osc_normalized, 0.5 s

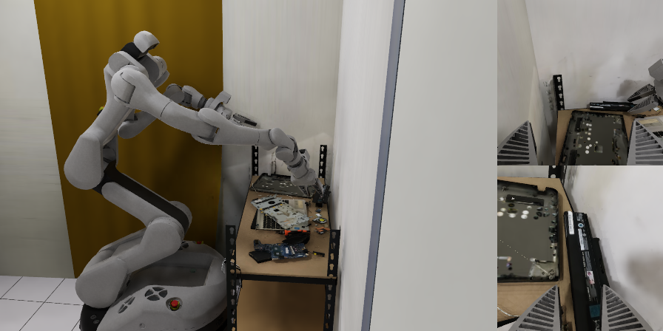R 686 102 45, 37 52 -77, 92 -31 23, 50. L 391 335 262, 91 -9 -41, -10 -99 -1, 118. Camera 603 -1764 845, -10 93 -34, 99 11 0

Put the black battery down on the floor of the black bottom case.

[0.017, -0.022, -0.010, -0.002, 0.001, 0.013, 0.14, 0.000, 0.000, 0.000, 0.000, 0.000, 0.000, -1.00]
